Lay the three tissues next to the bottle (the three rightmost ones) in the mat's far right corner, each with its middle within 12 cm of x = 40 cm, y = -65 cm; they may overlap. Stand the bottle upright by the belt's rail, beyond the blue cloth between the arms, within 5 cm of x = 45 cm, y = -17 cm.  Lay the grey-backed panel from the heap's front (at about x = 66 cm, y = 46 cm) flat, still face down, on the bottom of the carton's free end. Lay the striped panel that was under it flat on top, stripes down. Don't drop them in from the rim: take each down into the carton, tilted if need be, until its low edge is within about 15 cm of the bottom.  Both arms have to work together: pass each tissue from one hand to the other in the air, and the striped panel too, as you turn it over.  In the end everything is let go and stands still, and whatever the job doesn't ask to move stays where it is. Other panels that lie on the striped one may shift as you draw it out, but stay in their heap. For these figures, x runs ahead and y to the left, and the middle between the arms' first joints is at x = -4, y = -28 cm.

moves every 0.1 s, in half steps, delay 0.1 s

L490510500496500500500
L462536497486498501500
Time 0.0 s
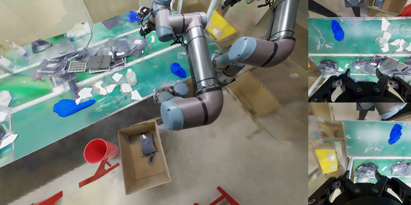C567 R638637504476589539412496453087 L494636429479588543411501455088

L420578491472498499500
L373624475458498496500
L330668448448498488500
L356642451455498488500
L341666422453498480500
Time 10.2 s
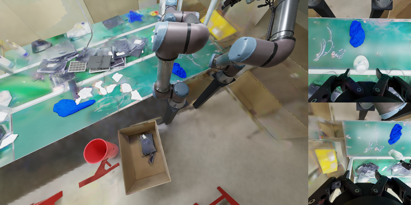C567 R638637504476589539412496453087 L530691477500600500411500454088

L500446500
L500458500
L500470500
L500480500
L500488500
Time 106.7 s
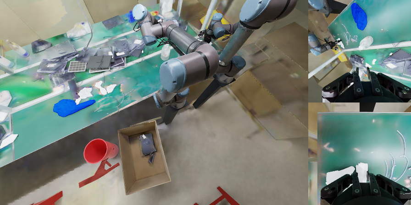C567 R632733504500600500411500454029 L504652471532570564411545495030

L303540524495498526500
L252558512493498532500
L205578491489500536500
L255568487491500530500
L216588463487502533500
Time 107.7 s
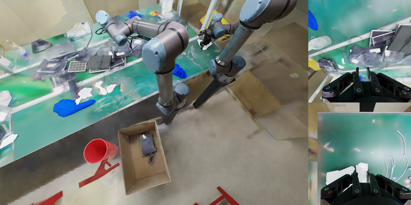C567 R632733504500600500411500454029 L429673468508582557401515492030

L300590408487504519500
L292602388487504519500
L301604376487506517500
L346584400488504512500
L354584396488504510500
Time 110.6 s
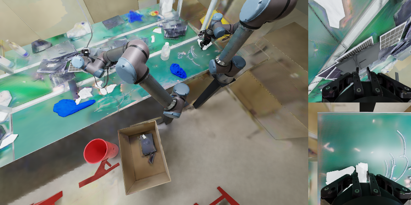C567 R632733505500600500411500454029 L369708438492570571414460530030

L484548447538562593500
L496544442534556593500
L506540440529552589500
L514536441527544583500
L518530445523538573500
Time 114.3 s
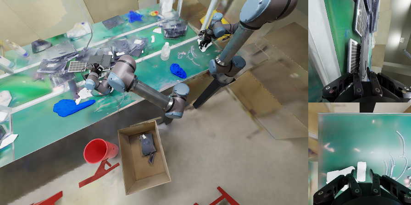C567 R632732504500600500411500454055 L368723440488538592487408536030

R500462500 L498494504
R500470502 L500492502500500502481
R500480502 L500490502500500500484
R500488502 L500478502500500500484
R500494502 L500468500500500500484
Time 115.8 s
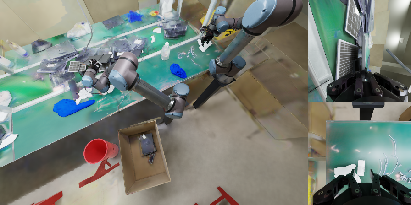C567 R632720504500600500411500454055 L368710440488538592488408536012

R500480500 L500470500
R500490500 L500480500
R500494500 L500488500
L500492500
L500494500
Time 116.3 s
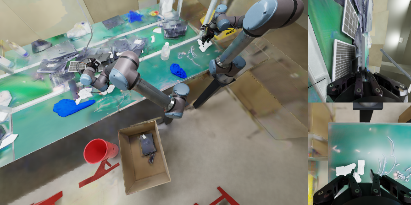C567 R632718504500600500411500454055 L368707440488538592488408536012

L500494500
hold
hold
hold
hold
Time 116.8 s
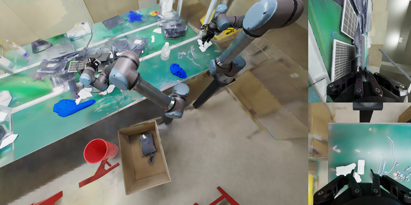C567 R632717504500600500411500454055 L368706440488538592488408536012

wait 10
L495496482498496498490
L481482435496482494490
L467460359493460486490
L457432265491434478490
L464440291493442480490
L473424219493422474490
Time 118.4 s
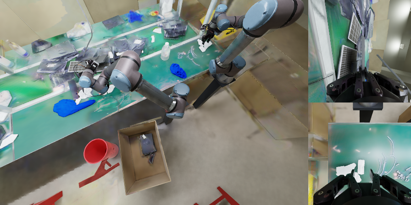C567 R632717504500600500411500454055 L363702422475542587476410536012

L486440282495440480490
L505426206497418474490
L511442269499436480490
L542428186503412474490
L541444256503430480490
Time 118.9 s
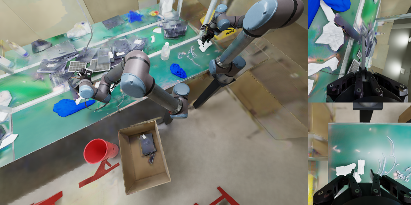C567 R632717504500600500411500454055 L362693388453547574455414526012

L584434179505406476490
L573448253505426482490
L624442187509404480490
L603456260507426486490
L655452210511406484490
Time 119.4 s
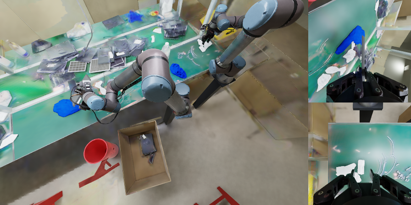C567 R632717504500600500411500454055 L374684342430553547439421498012

L626464281510428490490
L676464245514410489490
L639474311510432492490
L680474287514418493490
L638482345510438496490
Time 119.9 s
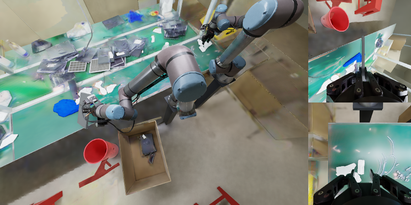C567 R632717504500600500411500454055 L396679307419556519441426469012

L664482336512432498490
L666486349512434498490
L647490374510444500490
L609492412506460500490
L568494447504474500490
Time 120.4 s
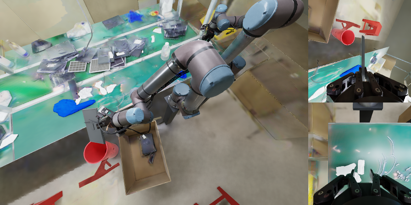C567 R632717504500600500411500454055 L417677286418557497453429448012

L537496473502486500490
L519496485500494500490
L510498492
L506498496
hold
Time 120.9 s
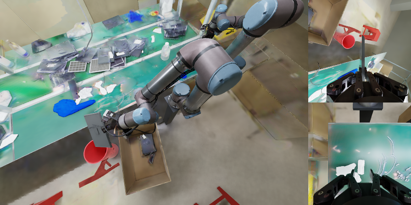C567 R632717504500600500411500454055 L423677281418557491457429444012

hold
hold
L500514490504496498490
L504554458516484489490
L515614409531468479490
L535684357551446466490
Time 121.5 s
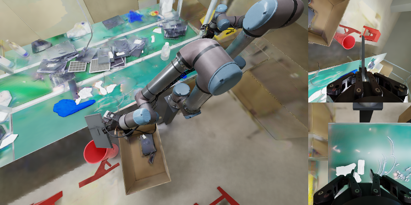C567 R632717504500600500411500454055 L424680278420559490457432440012

L533664373545452470490
L564718341559436462490
L554668382545450470490
L592726352561432464490
L578678389547446472490
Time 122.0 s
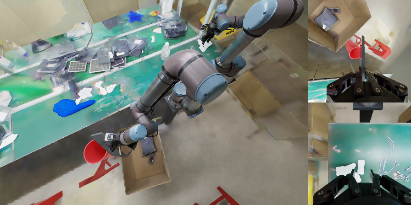C567 R632717504500600500411500454055 L431708257436575487469458415012

L623738365563426464490
L600686398547442472490
L650742386561422464490
L619688417547440472490
L663734414559424466490
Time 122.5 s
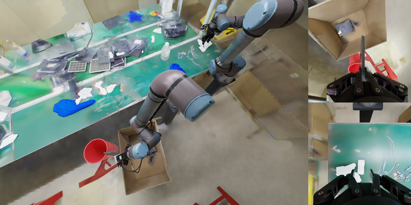C567 R632717504500600500411500454055 L446736240452587490493485401012

L628680441545442474490
L664714446553428470490
L625660465539446476490
L647680472545438474490
L648674484543440474490
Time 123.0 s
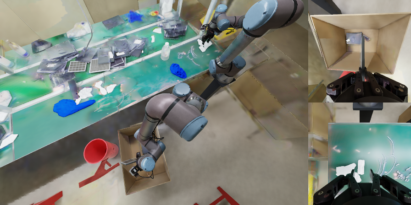C567 R632717504500600500411500454055 L470768230469595501529511405012

L630650491537448479490
L594610496527462485490
L558568500518476491490
L530538501510486496490
L514520501506494498490
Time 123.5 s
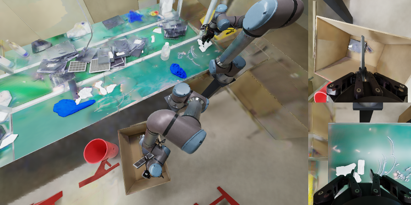C567 R632717504500600500411500454055 L486786229476597510550521416012

L506510502
L502506502
hold
hold
hold
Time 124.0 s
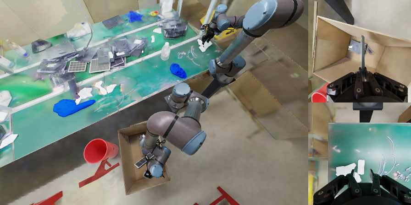C567 R632717504500600500411500454055 L486787229477597511551522417012

hold
hold
hold
hold
hold
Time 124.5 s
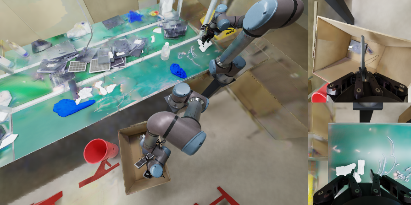C567 R632717504500600500411500454055 L486787229477597511551522417012

hold
hold
hold
hold
hold
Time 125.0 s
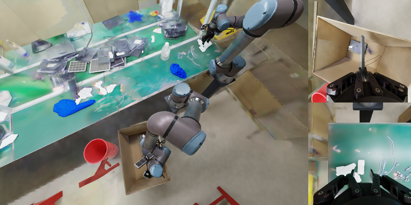C567 R632717504500600500411500454055 L486787229477597511551522417012

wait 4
L498508494498500498490
L491530480494502494490
L482564459488506488490
L471608435481510483490
L463652413475514475490
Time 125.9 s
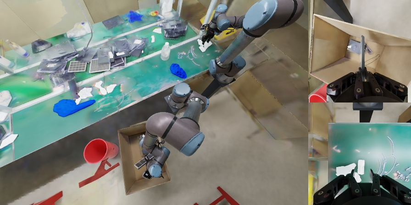C567 R632717504500600500411500454055 L485791226480598508551518416012

L454694398467518469490
L450730390461520465490
L461688415469516471490
L463706419465518469490
L469722427461520467490
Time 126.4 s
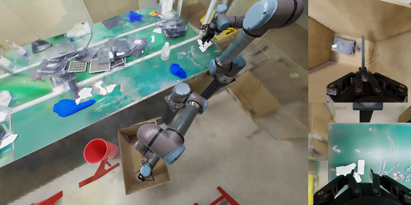C567 R632717504500600500411500454055 L479817212494600494545497411012

L473748433454522462490
L482700451463518469490
L491706462461518467490
L503706476459518468490
L514712487455518468490
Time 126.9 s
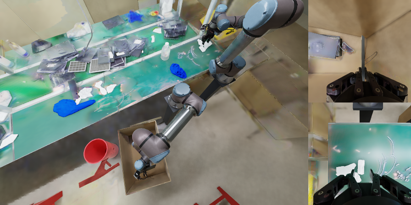C567 R632717504500600500411500454055 L475849203509596474533472410012

L526708501453518468490
L535690513455516470490
L541660520461514473490
L541628524467510477490
L535590521475508483490
